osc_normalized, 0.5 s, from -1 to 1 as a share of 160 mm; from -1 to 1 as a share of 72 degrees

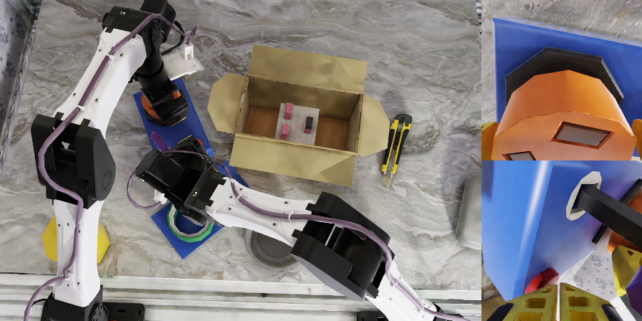R 348 127 74, 80 10 -60, 46 53 71, 0. L 445 200 87, -1 0 -100, -80 -60 1, 92. Camera -3 -5 935, 35 3 -94, 4 -100 -2

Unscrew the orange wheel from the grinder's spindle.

[0.000, 0.000, 0.000, 0.000, 0.000, 0.000, 1.00, 0.004, 0.001, 0.002, 0.000, 0.000, 0.000, -1.00]
